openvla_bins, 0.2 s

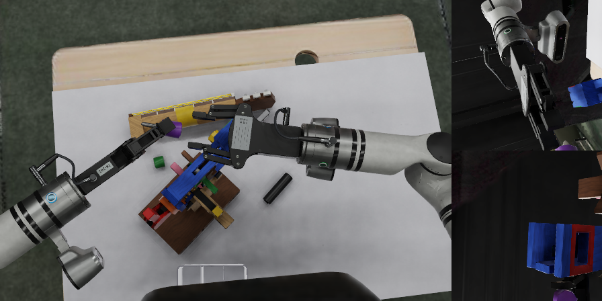R -35 -27 696, -99 -13 1, -13 99 -12, 36. L -87 -30 697, 77 -58 26, -26 9 96, 22. Camera 1018, 0 -19 -98

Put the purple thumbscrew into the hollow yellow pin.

120 127 130 128 128 128 146 128 128 128 128 128 128 0
